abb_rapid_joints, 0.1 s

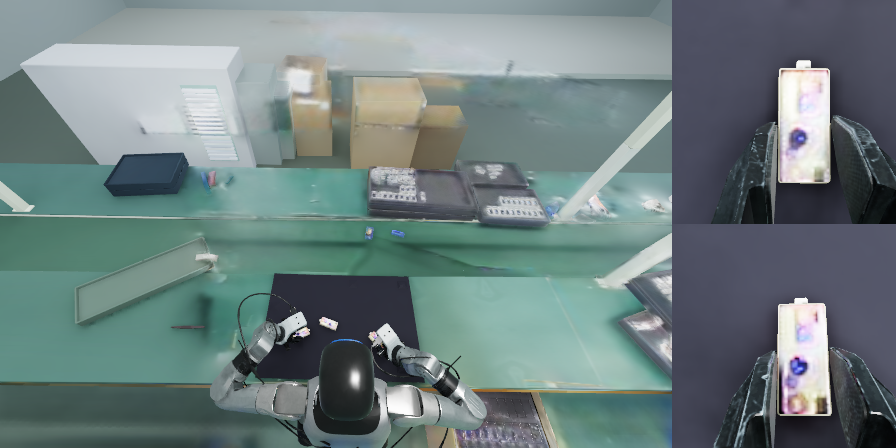R joints 1 -67 2 -53 78 54 -14, 207 -118 24, 53 45 -72, 65 -76 0, 27. L joints -11 76 3 -40 -41 65 -48, 222 162 23, 26 -48 -84, -86 -51 2, 27. Camera -100 32 1033, 64 1 -77, 3 -100 1
T_ROB_R: MoveAbsJ [1.3,-67.2,1.7,-53.0,78.1,54.1,-13.8], vmax, fine, tool0;
T_ROB_R: g_MoveTo 26.9;
T_ROB_L: MoveAbsJ [-11.1,75.5,2.6,-39.8,-40.6,65.5,-47.6], vmax, fine, tool0;
T_ROB_L: g_MoveTo 27.0;

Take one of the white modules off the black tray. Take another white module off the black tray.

T_ROB_R: MoveAbsJ [1.5,-67.2,2.0,-53.0,78.1,54.2,-13.9], vmax, fine, tool0;
T_ROB_R: g_MoveTo 16.3;
T_ROB_L: MoveAbsJ [-11.9,75.6,2.0,-39.9,-40.5,66.0,-47.5], vmax, fine, tool0;
T_ROB_L: g_MoveTo 16.6;
